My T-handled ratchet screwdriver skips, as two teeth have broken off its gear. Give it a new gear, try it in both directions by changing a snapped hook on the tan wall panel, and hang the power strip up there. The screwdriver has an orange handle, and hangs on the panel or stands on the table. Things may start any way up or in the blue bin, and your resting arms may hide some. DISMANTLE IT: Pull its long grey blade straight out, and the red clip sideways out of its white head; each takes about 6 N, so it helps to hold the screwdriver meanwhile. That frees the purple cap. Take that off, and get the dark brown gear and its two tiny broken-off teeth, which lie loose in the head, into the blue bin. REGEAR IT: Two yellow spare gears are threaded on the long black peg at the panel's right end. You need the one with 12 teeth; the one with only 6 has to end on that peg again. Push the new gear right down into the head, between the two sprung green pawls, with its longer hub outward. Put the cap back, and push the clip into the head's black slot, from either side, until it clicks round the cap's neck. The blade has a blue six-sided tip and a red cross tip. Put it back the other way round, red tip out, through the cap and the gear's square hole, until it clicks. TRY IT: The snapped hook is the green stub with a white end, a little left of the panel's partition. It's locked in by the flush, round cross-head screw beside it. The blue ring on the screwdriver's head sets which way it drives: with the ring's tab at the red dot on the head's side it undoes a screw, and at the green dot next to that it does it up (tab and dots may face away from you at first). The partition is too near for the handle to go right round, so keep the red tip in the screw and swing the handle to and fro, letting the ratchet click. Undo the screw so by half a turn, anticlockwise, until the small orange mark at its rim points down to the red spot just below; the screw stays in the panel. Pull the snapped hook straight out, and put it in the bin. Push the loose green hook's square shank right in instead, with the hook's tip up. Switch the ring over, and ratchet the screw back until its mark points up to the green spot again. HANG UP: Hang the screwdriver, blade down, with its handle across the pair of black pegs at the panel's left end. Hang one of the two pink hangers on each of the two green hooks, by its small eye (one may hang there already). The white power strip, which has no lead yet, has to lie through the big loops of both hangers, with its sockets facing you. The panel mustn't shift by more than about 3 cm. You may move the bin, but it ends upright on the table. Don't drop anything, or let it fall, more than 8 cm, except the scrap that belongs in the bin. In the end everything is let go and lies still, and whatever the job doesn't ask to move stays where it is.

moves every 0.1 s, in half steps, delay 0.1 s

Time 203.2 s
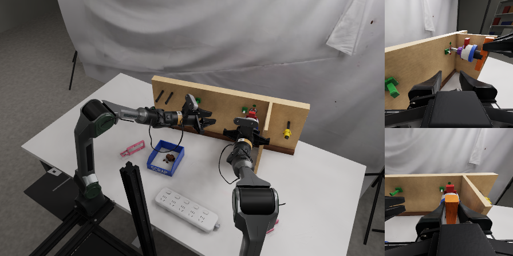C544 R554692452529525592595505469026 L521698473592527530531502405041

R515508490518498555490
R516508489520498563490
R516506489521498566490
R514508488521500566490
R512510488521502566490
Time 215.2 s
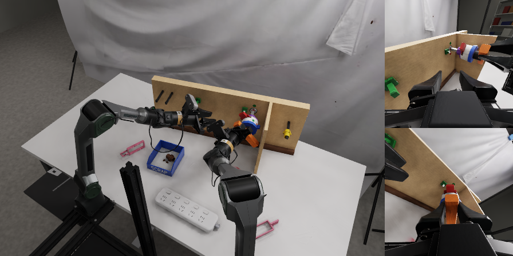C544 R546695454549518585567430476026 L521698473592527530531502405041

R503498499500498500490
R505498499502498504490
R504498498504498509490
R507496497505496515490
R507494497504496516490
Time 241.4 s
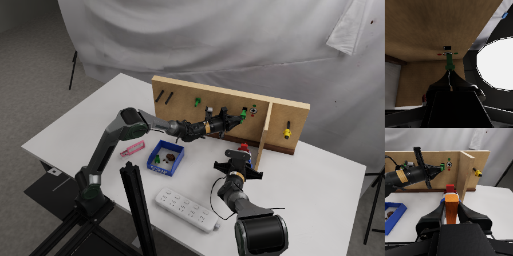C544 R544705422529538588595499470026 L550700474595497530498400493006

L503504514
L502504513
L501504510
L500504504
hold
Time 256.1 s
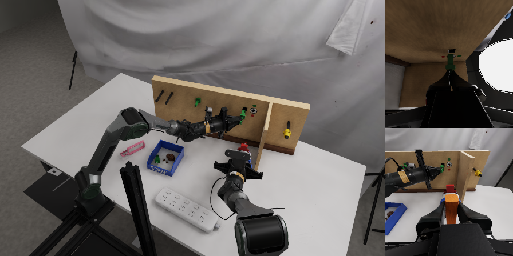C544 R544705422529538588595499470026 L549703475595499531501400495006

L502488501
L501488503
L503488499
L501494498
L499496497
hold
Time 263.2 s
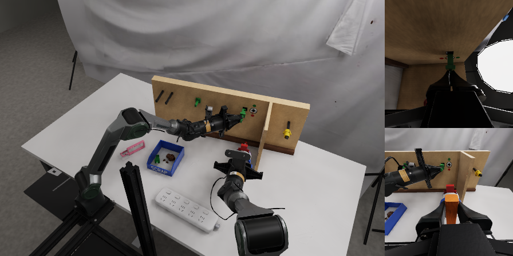C544 R544705422529538588595499470026 L550701477595497531499400495006

L500498496
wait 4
L500504500
L502504501
L502504501
L502504501
hold
hold
hold
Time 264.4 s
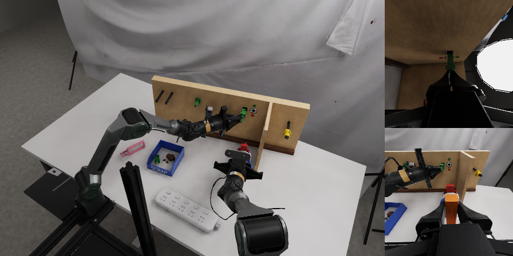C544 R544705422529538588595499470026 L550702477595497531498400494006

hold
hold
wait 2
L503496502
L505496503
L505498503
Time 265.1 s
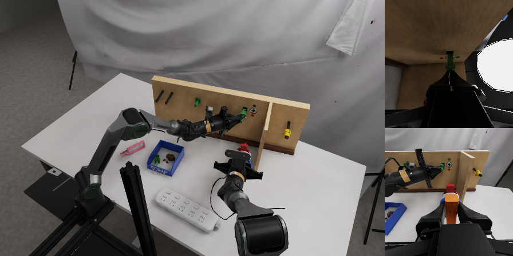C544 R544705422529538588595499470026 L550701477595496531498400494006

hold
hold
L499504502
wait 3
L499508502
L501512503
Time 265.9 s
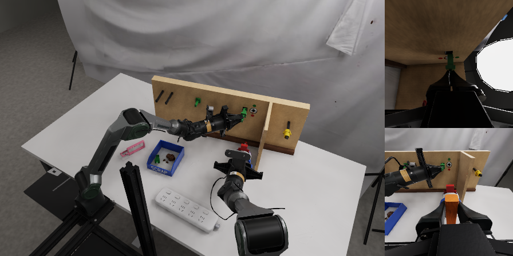C544 R544705422529538588595499470026 L551701477595496530498400494006

L501510503
L500506500
hold
hold
hold
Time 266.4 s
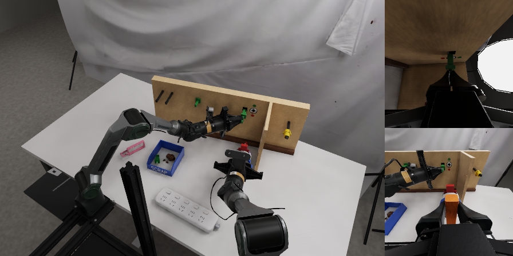C544 R544705422529538588595499470026 L551703477595497530499400495006

L501498503
L502496508
L503494511
L503494514
L502498513
L499502509
L498502508
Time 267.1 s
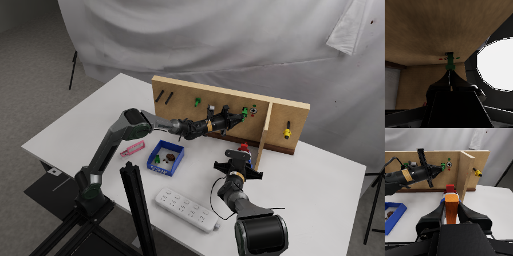C544 R544705422529538588595499470026 L552702478596496529498400493006

L498504508
L498504508
L498504508
L498504508
L498502508
L498502508
L498502508
L498502508
L499502506
L499502506
L499502506
L497502505
L497502505
L497502505
L497502505
L497502505
L497502505
L498502503
L494502494
L491502483
L491502483
L491500476
L495496469
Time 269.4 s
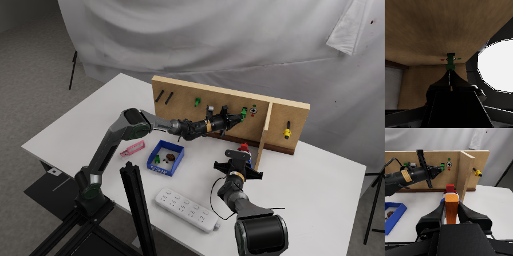C544 R544705422529538588595499470026 L550703478595497531499400494006

L498496461
L500492458503506499495
L504482458505508496495
L508478460506508494495
L512478468506508494495
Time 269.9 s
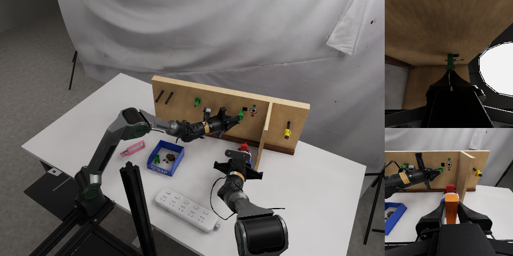C544 R544705422529538588595499470026 L548705478594500534501400497006

L514476473506508494495
L514476473506508494495
L516478470506508494495
L514484469505508496495
L512484468505508496495
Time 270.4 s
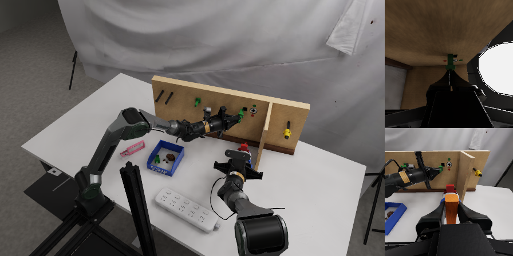C544 R544705422529538588595499470026 L548704479594499534501400496006

L512484468505508496495
L514486469505508496495
L512486472505508496495
L510486476505508496495
L506490483504506498495
L503492490
L499494497
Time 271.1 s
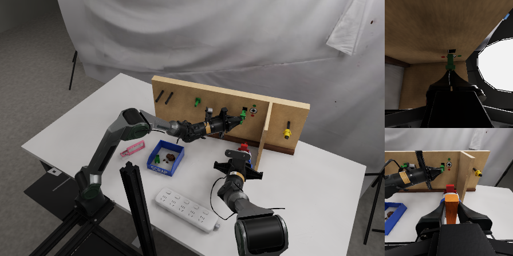C544 R544705422529538588595499470026 L550703475595498530500400494006

L500494500
L500496500
L499496502
L499496502
hold
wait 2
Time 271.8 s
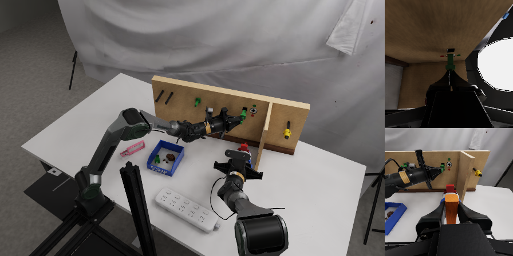C544 R544705422529538588595499470026 L550702475595497530499400494006

hold
L500498504496500500495
L500496507493500500495
L499496509491500499495
L498498511490498501495
L498502511492498502495
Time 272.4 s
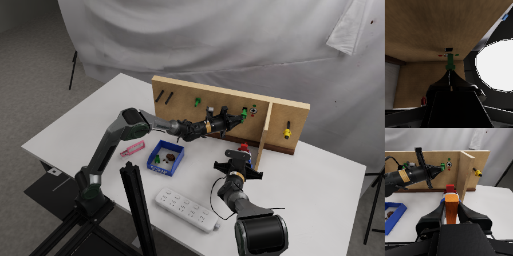C544 R544705422529538588595499470026 L551701475596496529497400498006

L498506511495498504495
L497508510
L498508508
L496508507
L496508507
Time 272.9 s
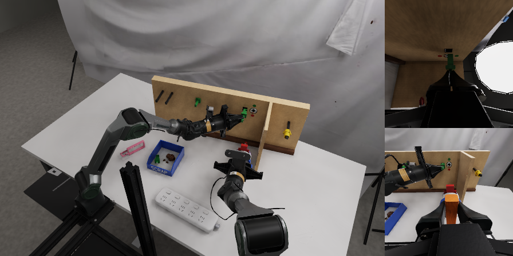C544 R544705422529538588595499470026 L551701476596497529497400499006

L497506505
L498506503
L499504502
hold
hold
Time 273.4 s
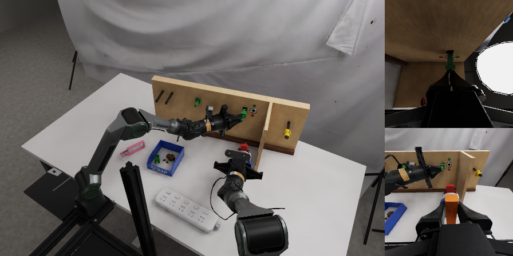C544 R544705422529538588595499470026 L550701476595498530498400500006

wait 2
L502502504
L502504508
L502502508
L501504505
L503508502
L504508500
L504508500
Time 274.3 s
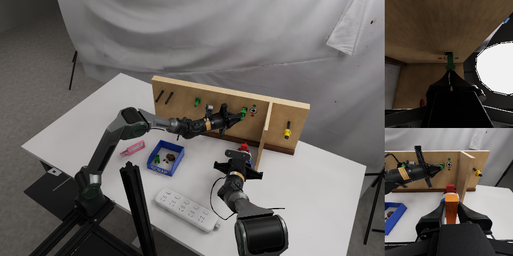C544 R544705422529538588595499470026 L550700477595498530498400499006

L503508499
L502508501
L503506499
L503504499
hold
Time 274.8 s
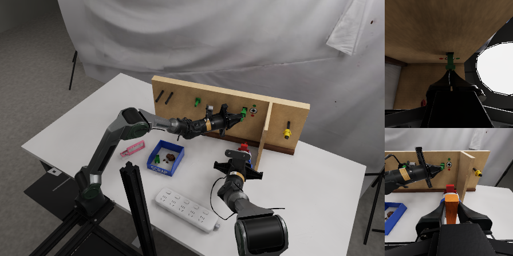C544 R544705422529538588595499470026 L550702478595498530498400500006

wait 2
L501498503
L500498507
L502500508
L503502511
L502502513
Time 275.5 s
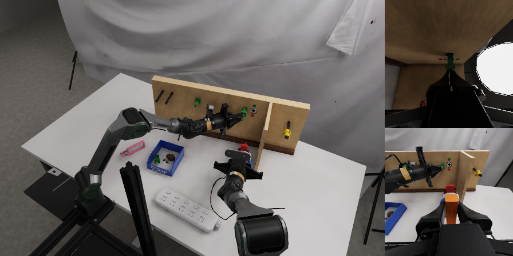C544 R544705422529538588595499470026 L551701478595498530498400500006

L502500513
L501500510
L503500507
hold
hold
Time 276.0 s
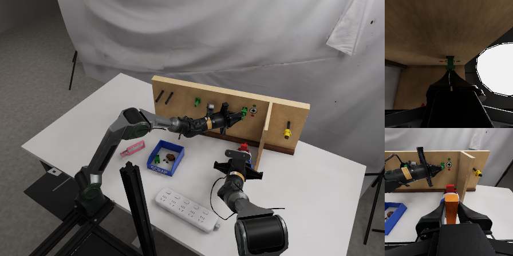C544 R544705422529538588595499470026 L551701480595498530498400500006

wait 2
L502498508
L504500516
L504500516
L503500514
L503498514
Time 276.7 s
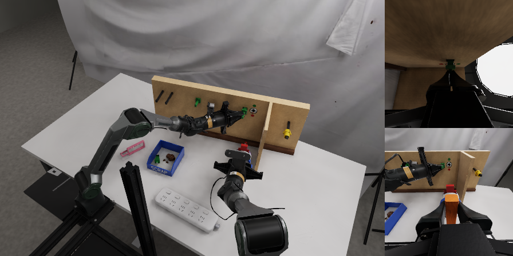C544 R544705422529538588595499470026 L552701482595498530498400500006

L504498516
L501500517
L499500518500498500495
L498500515
L497500512
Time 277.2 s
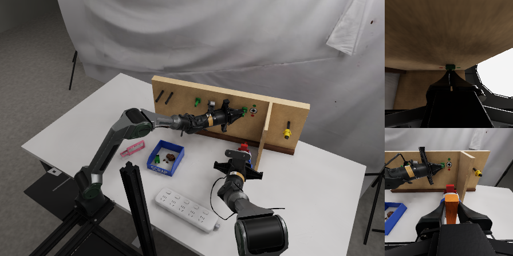C544 R544705422529538588595499470026 L553701485595498530498400500006

L497500510
L496500507
L496500507
L496500507
L496500507
L496500507
L496500507
L497500505
L497500505
L497500505
L497500505
L497500505
L497500505
L497500505
L498500503
L498500503
L498500503
L498500503
L498500503
hold
L500500500
L502500497
L503500495500500500524
L503500495500502500524
L505498491500502500516
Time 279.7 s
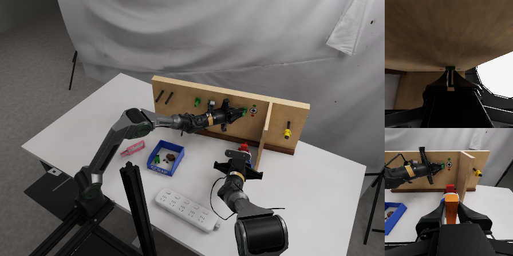C544 R544705422529538588595499470026 L551702488595499532499400500027

L512496477
L516496470501506498500
L516496470501506498500
L516496470501506498500
L513496475
L511496478
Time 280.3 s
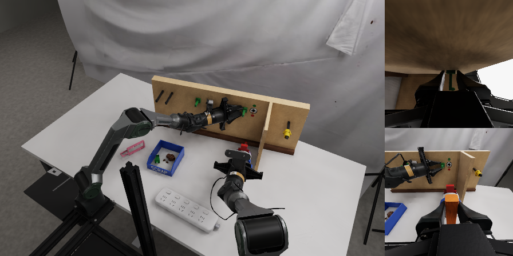C544 R544705422529538588595499470026 L552702487595499532499400500028

L508498484
L502498492
L500498496
L500498500
L500498500
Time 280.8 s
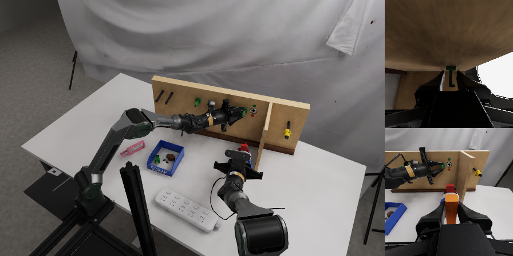C544 R544705422529538588595499470026 L553702486595499531499400500028

R496486479508504514490 L473498491
R491470457514510527490 L446502481
R488460434523516544490 L437486465506502501500
R490456424527520556490 L442466456512504500500
R494458431530522562490 L460432431522508499500
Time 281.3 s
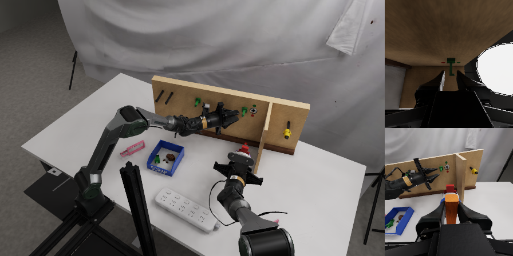C544 R542699414528535590591520464026 L544701479596499529500400498028

R497460442529522564490 L474408407529512499500
R497460454529520564490 L480394390538516499500
R498462461529518564490 L483392380544520501500
R497462470531518565490 L479396383554522504500
R497462477531516565490 L476402388559524507500
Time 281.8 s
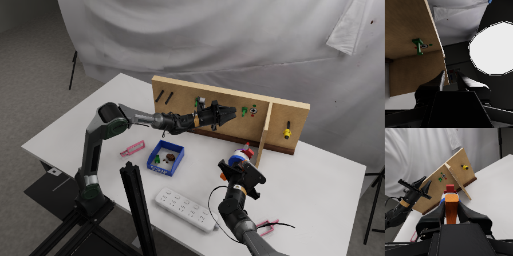C544 R541691404528527592566564461026 L539677458598490516495404473028

R497460482530516567490 L471410396566522507500
R495458485530514567490 L467418403570520507500
R495456490530512567490 L462428412573518506500
R495450492532512568490 L458436419573516506500
R494446494533510566490 L457460451573512506472
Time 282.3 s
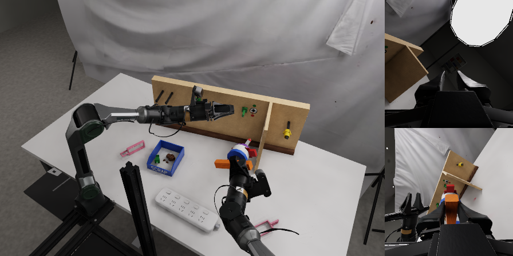C544 R541684402528522593524593471026 L532655437599488494487428432028

R493446496533508566490 L460480481572510504472
R493446500532508568490 L467500508563510503486
R493446503533506569490 L471510525555510502500
R493444508533506569490 L483508520534506502500
R494444510533504569490 L493504515518502501500
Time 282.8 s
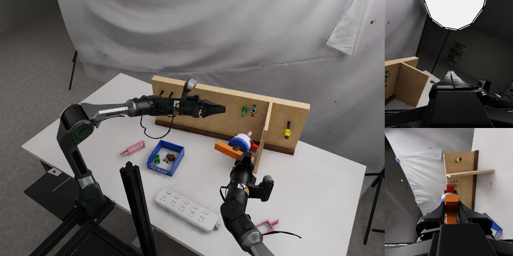C544 R541675402528515595477597491026 L525652435598494481481461410000

R493442519533502566490 L501504510506500501500
R495442527533502566490 L504504509
R491446546533500566490 L504504509
R490452559531498565490 L504504512
R491462565526496558490 L504506509
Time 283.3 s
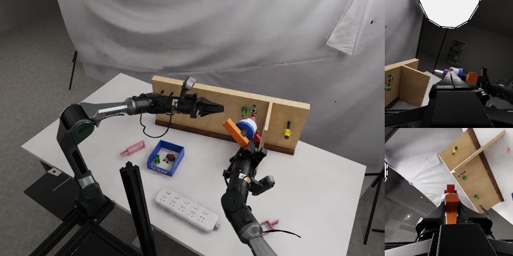C544 R543664407530507595435575515026 L525652435598495480480464409000

R494470564521494550490 L503506507
R493482543512492531490 L502504504
R491490523505492515490 L501502503
R489492510502494504490 L501502503
R490492508
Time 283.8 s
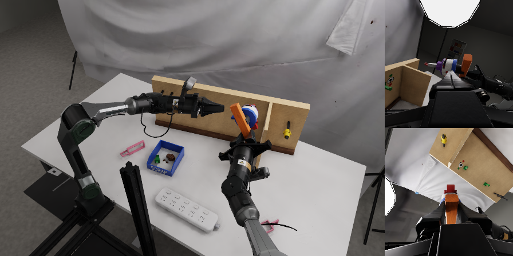C544 R543662415528505596420557520026 L525652436598495480480464409000

R491492507
R491492507
R492494505
R495496504
hold
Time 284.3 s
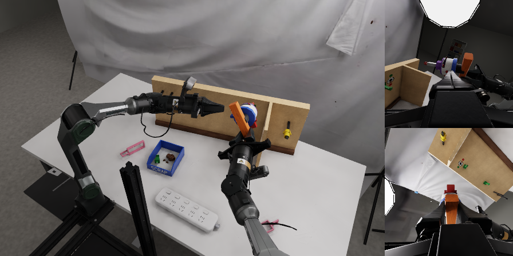C544 R542661415527504596420557520026 L525652436598495481480464409000

hold
hold
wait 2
L516496496
L536494491
L542498488499498502500
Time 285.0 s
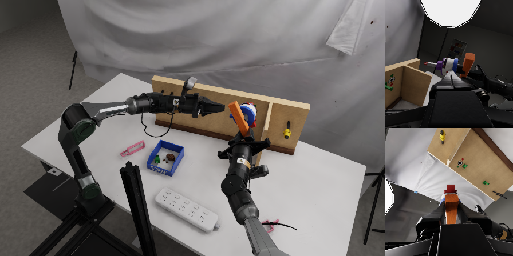C544 R542661416526505596420557519026 L527652436598496482481465408000

L540504484
L525514485
L513520487
L507524488
L505530487
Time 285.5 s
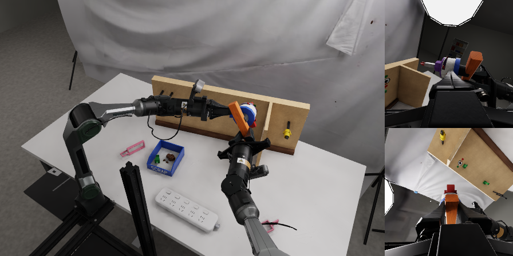C544 R542661416526505596420557519026 L532655434598497483482464408000

L508532484
L510536480
L510534480
L512532479
L512528479
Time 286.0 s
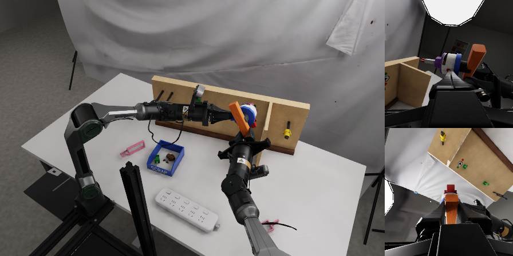C544 R542661416527505596420557519026 L533659433599496484483464408000

L512528479
L510524480
L511524478
L513526478
L514526476
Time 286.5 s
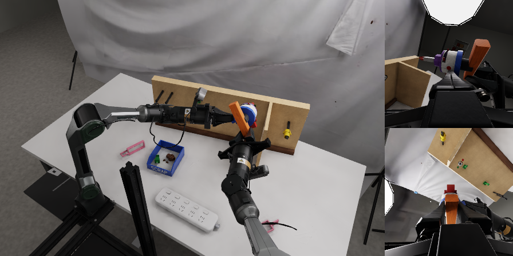C544 R542661416527505596420557519026 L535660433599495484483464408000

L513524475
L509522477
L507518481
L504516481
L504516481
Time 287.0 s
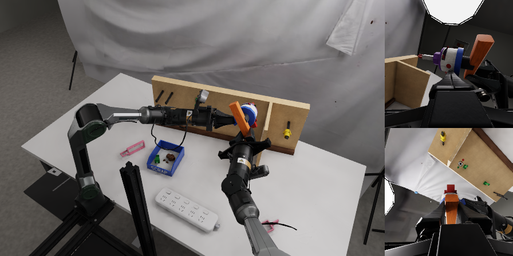C544 R543661416527505596420557520026 L536662432599495484483464408000

L504518481
L503516483
L503512488
L503510488
L502508489
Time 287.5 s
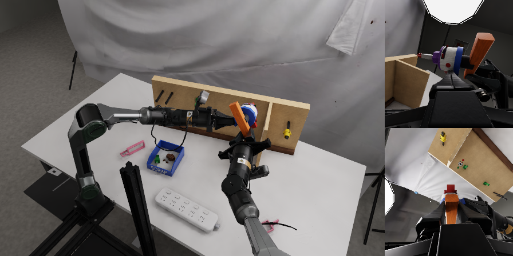C544 R543662416527505596421557519026 L536663431599495484483463408000

L502508489
L502506489
L502506489
L501504491
L502504492
L502504492
L501504494
L501504494
L501504494
L501502494
L501502494
L501502494
L501504494
L501504494
L485498505
L471494518
R499502506494500483490 L451510524
R500510512487500464490 L436524534503498502500
R506524517477502442490 L449538581513480505500
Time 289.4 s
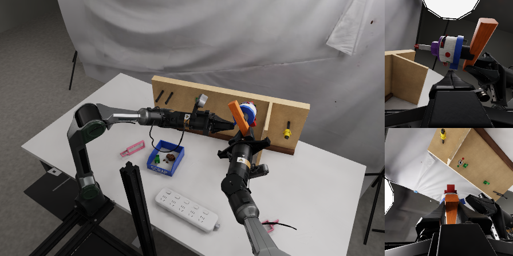C544 R541658416525502597423561519026 L532671428597502477480462410000

R512546523468506429490 L466532631525464508500
R514558527464506425490 L482538662535454512500
R517558526465508423490 L491556679538448518500
R521554524465508423490 L495562688539446521500
R522552522466508421490 L494558692539444521500
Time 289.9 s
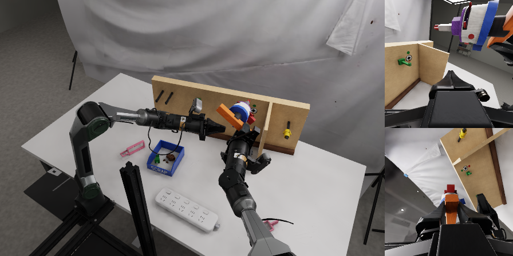C544 R540663421526507596460591504026 L530689449598519498502480402000

R522550522464508420490 L490544683536448517500
R524552522464508420490 L488534672534450513500
R523552521464506420490 L486504629523464504500
R524554519465506423490 L482478592513474498500
R524554519465506423490 L481458566505482491500
